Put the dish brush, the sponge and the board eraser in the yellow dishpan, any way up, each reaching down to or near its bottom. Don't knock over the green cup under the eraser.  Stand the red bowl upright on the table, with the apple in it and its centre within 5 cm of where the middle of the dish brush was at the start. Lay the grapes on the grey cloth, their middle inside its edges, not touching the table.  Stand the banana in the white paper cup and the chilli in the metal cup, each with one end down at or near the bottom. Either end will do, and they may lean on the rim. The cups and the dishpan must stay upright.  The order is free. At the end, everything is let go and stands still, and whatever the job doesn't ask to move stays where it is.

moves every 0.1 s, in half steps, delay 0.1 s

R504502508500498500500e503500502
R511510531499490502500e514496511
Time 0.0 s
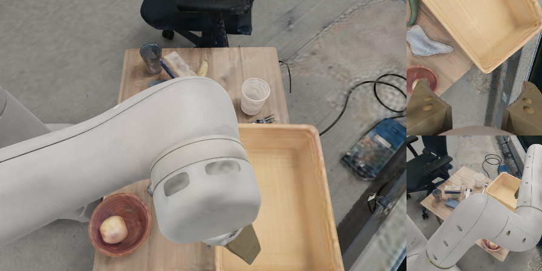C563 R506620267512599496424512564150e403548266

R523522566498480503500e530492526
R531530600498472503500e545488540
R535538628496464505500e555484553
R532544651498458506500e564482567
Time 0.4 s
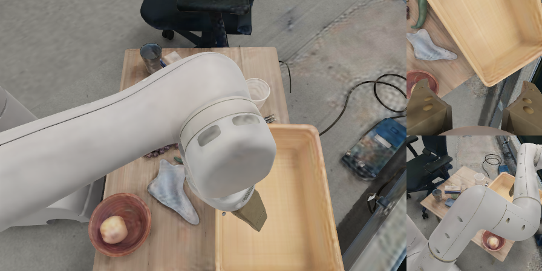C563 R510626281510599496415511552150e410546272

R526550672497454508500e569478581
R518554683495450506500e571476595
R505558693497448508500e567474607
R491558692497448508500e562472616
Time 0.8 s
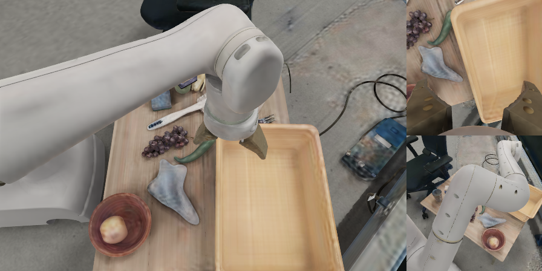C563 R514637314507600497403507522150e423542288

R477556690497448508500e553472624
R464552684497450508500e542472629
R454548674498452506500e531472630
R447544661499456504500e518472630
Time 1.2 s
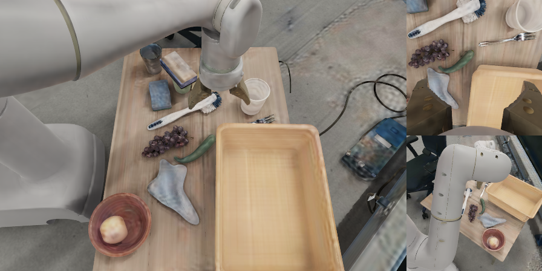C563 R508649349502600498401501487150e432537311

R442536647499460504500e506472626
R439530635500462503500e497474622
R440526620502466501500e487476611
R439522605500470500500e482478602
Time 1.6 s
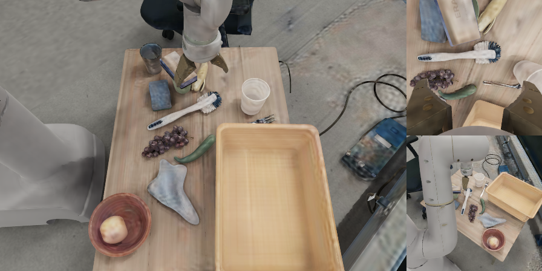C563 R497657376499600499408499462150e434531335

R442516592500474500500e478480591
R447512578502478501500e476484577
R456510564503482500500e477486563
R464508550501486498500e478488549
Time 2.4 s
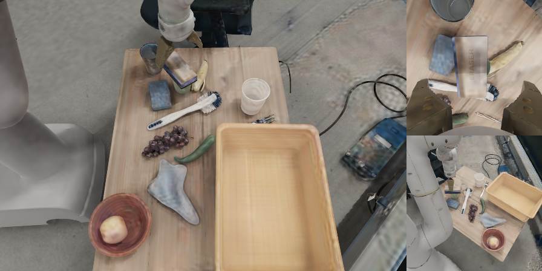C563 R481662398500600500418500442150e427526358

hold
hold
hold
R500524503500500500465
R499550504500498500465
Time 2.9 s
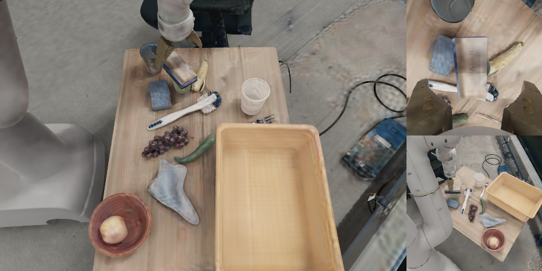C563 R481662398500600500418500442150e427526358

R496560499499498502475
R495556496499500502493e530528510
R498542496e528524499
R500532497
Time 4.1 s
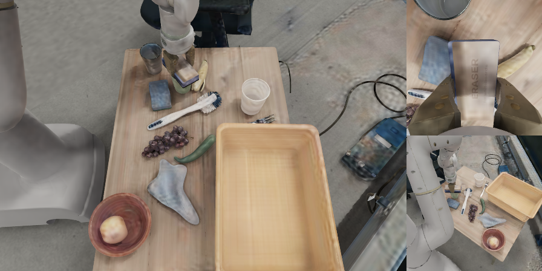C563 R481675399500600500419500442074e433532363

R499476502
R502458501
R502446501e488482453
R502462504e495488464
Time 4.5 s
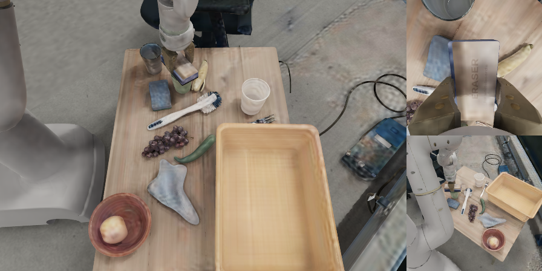C563 R481670398499600499419499442074e431530360

R502486504
hold
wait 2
R515494481500504500490
R529488462500508500490
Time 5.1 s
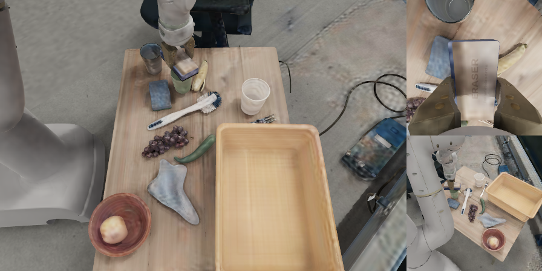C563 R481667399500600500419500442074e431529356

R543484445500512500490
R546484440500514500490
R546486437500514500490
R544486436500514500490
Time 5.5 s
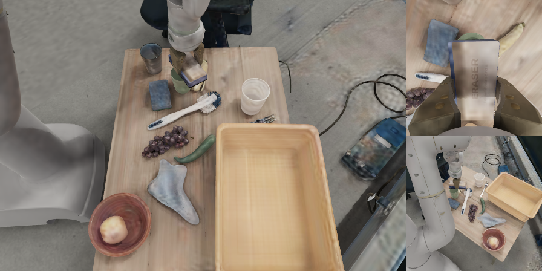C563 R489664389500600501415500448074e431529351

R546486437500514500490
R546484437500514500490
R530492458500510500490
R529492456500510500490
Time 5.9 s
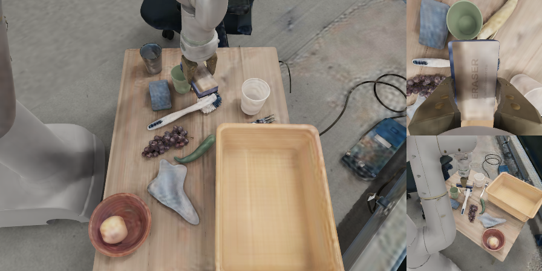C563 R497661378500600501411500455074e433530346

R536490450500510500490
R547486435498514499490
R529492456497510500490
R529496456499508502490
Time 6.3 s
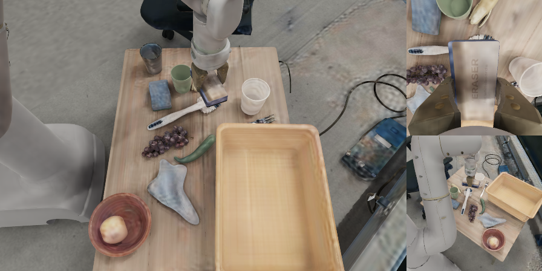C563 R504658369500600500408500462074e434531343

R536498450500510500490
R547498433500514500490
R529498456500510500490
R530502455500510500490
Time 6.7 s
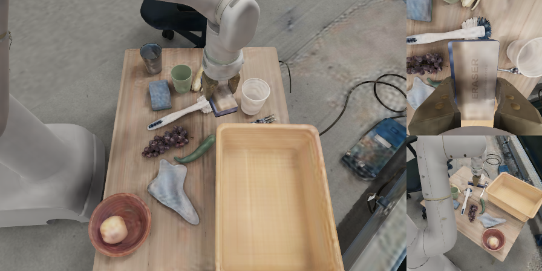C563 R511657360500600501405500468074e437534341

R538502448500512500490
R545502431497514500490
R527502455499508502490
R529504456500510500490
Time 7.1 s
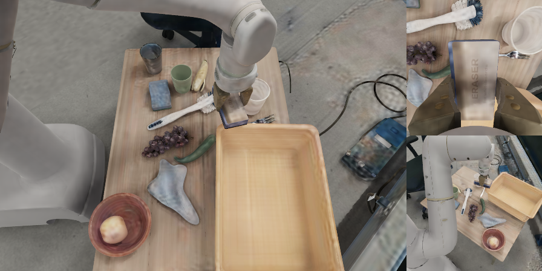C563 R519657351500600501403500474074e440537339

R536502447500512500490
R544502433499514502490
R528504454499508502490
R528506454498508499490
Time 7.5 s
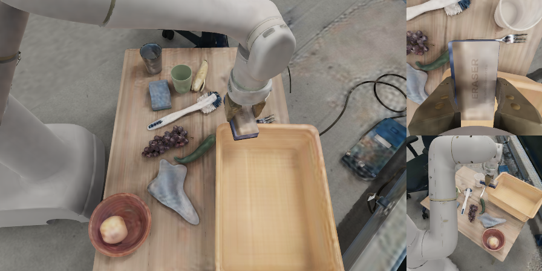C563 R526657342500600501402500481074e444542336

R536502447500512500490
R544502433499514502490
R528506454497510500490
R527512455498508499490
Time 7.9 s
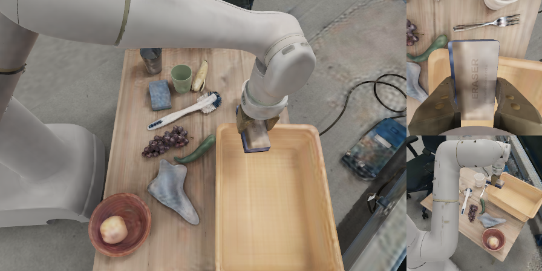C563 R532657333500600501401500488074e447547334

R536514450500510500490
R539516437499512502490
R532536442499512502490
R529554449500510500490
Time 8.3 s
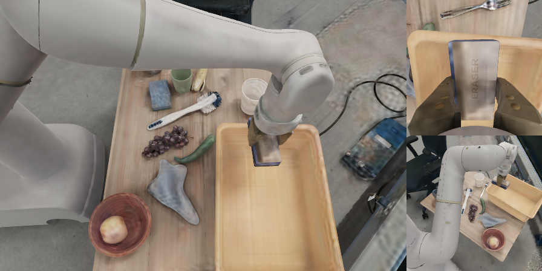C563 R540659323500600501400500495074e453555331

R523558457499508502490
R518560463499508502490
R517566468499506502490
R517572468499506502490
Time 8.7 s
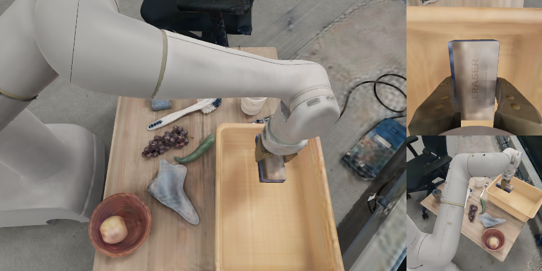C563 R545670316500600501400500500074e458565328

R510550477
R507548480
R511548483500504500490
R506554482
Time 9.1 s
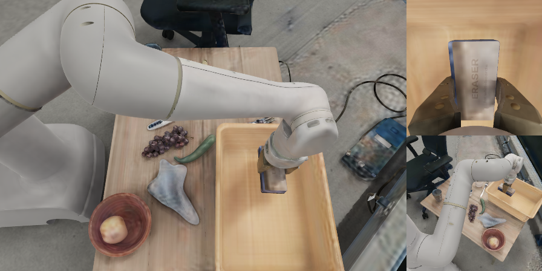C563 R548679313500600500400500502074e462573326

R505546486
R505532491500502500490
R502526494
R501522496
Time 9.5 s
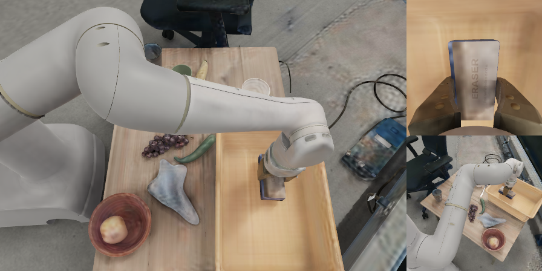C563 R549687310500600500400500504074e464581325

R501522498
R500518500
R500516500
R500514497
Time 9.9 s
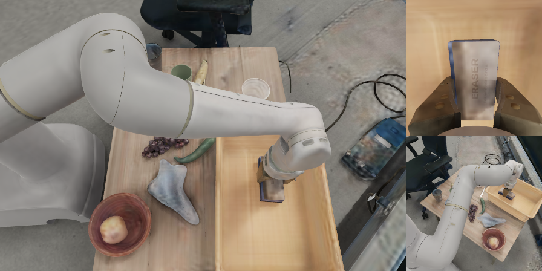C563 R549691310500600500400500504074e465583325

R500514497
R501514498
R500510500
R500504500500502500520
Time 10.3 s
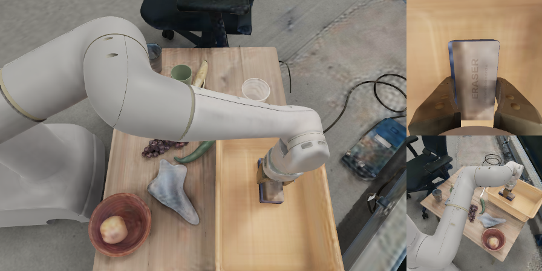C563 R549694310500600500400500504074e465585324

R500502500500502500520
R498502499500500500517
hold
hold
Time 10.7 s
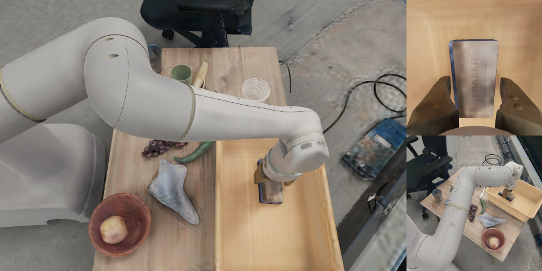C563 R550694310500600500400500505092e465585324

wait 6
R499476502
R496452505
R485424516
R475410526
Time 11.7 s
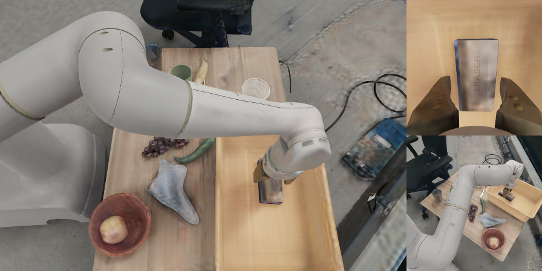C563 R548689310499600500400499505092e464580325

R463402542501496498500
R454404553
R446410560501496498500
R445414561501494498500
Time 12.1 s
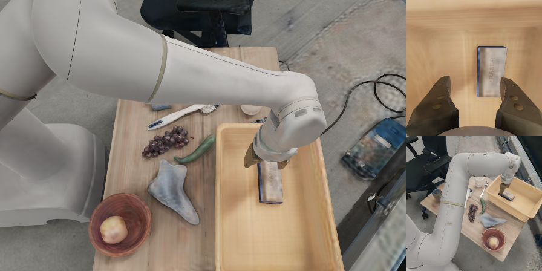C563 R540674315499600500400499504092e457563328

R446436560501494498500
R450456558
R453472552501496498500
R451482553501494498505
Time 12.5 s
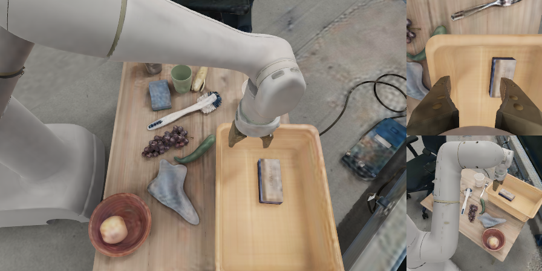C563 R528662326500600500400500501092e446546332

R447490552503494500505
R444492556
R468494536
R469494537500496500506
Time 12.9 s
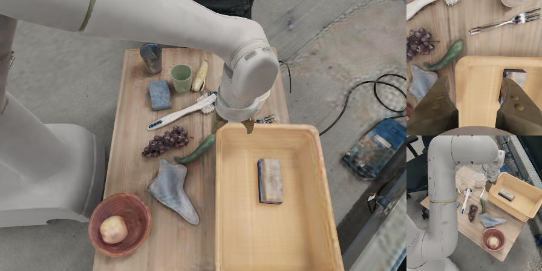C563 R518660335500600501400500498097e440537333

R454498543498496499506
R443496554
R466494537
R468496536502496501506
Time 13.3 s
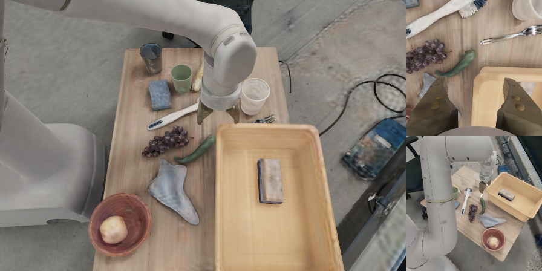C563 R509660341500600500400500497102e435533335

R454502543500496500506
R444502553500494500500
R466498537
R468502536
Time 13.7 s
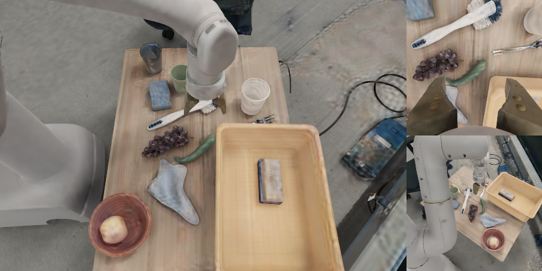C563 R501661349500600500400500494107e431529336

R455510541500496500500
R444512553500494500500
R466506534
R466508534502496501505
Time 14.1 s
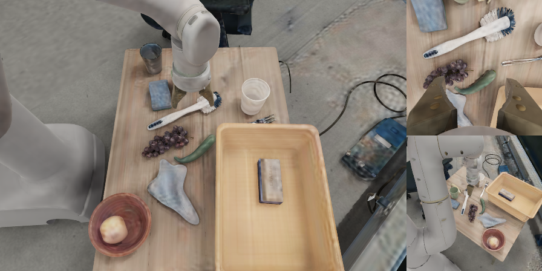C563 R492663357500600500400500492108e428526338

R457514540500496500505
R444518550
R466508534
R466508534502494501500
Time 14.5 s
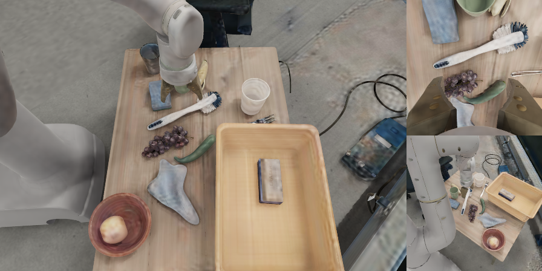C563 R484666364500600500400500490112e426524340

R455514539
R444518550500494500500
R467510533
R466512534
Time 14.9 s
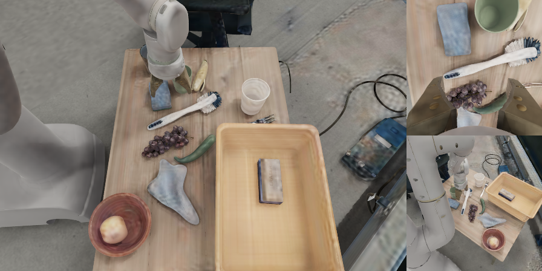C563 R475668371500600500401500488112e424523343

R456520537500498500500
R447524545
R460532535500496500500
R473538525e519514525
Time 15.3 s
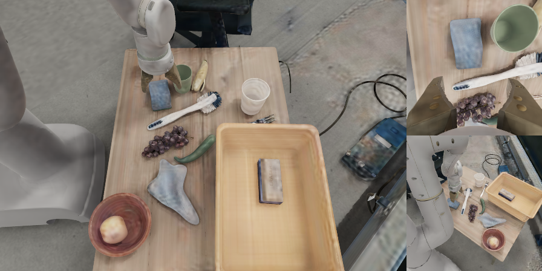C563 R468672377500600500401500487112e424523347

R479540514e523518520
R485532509499498502500
R492518504
R496518499
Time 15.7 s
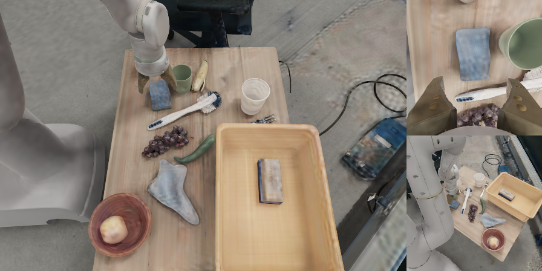C563 R464679381500600501401500485112e427526352

R498520499
R498520499e515512504
R498516499e514510498
R500514497
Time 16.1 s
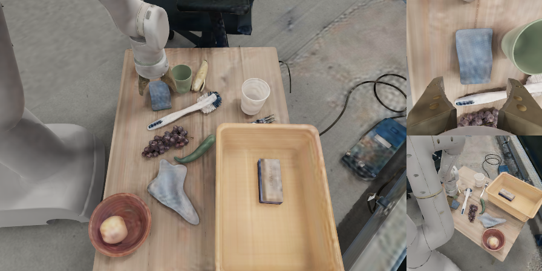C563 R463682382500600500401500484112e429527354

R500514497
R500514500
R500514500
R500508500
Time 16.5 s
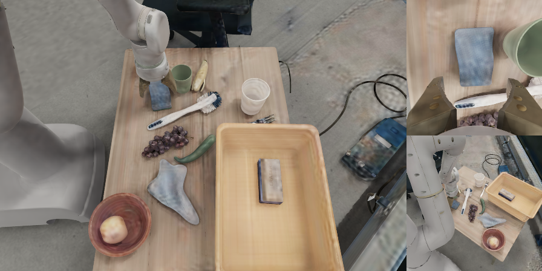C563 R463684381500600500401500484112e430529355

hold
hold
hold
R500522500
R500542500
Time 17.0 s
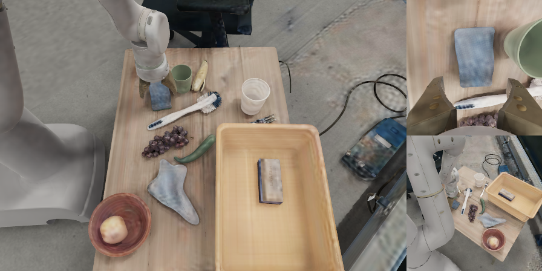C563 R463685381500600500401500484112e431529356

R498550496
R496548495
R498538496
R499528494
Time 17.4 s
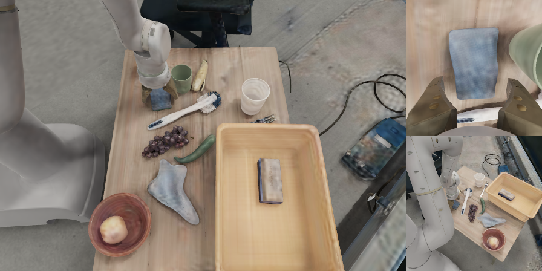C563 R463693382500600501401500485112e435534363

R501514496500500500460
R501506498500500500460
R501502498500500500460
R500500497500502500460
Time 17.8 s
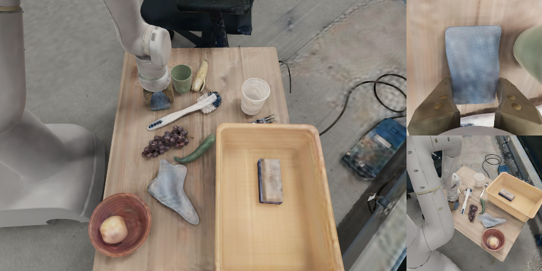C563 R463697382500600501401500484074e436537366

R501500498500500500460
R500500500500500500460
R500500500500500500460
R500500500500500500460
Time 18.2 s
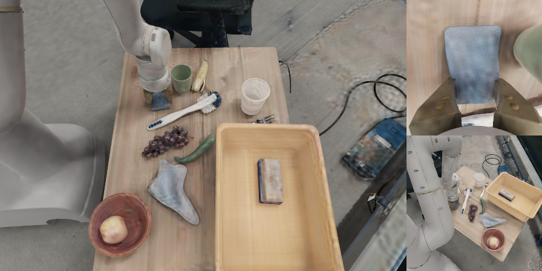C563 R463697381500600501401500484067e436537366

R497488500
R496474502
R495456506
R493446510
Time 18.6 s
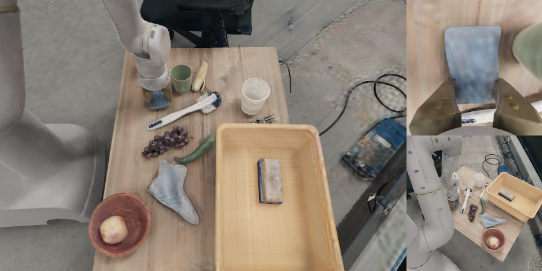C563 R463694381500600500401500485067e435535364

R495464509
R498486506e497492478
Re503500490
hold
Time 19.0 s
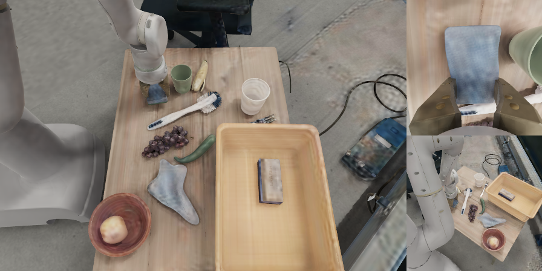C563 R462688382500600501401500484067e432531358

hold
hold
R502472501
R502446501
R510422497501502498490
